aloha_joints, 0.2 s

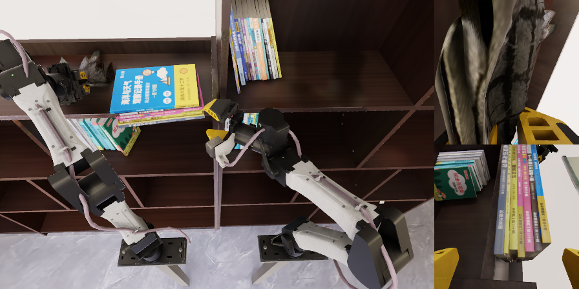R joints 30 61 41 15 -29 -91, 272 31 19, 51 86 -5, 5 3 100, 94. L joints 37 99 116 -66 39 -68, 393 388 64, 79 -18 -59, 61 9 79, 11. Camera -166 19 549, 56 -1 -83, -3 -100 0
[0.648, 1.729, 2.029, -1.150, 0.677, -1.181, 0.11, 0.522, 1.058, 0.721, 0.269, -0.507, -1.582, 1.00]

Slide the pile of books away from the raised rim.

[0.584, 1.754, 2.200, -1.070, 0.714, -1.272, 0.05, 0.552, 1.117, 0.787, 0.296, -0.450, -1.578, 1.00]
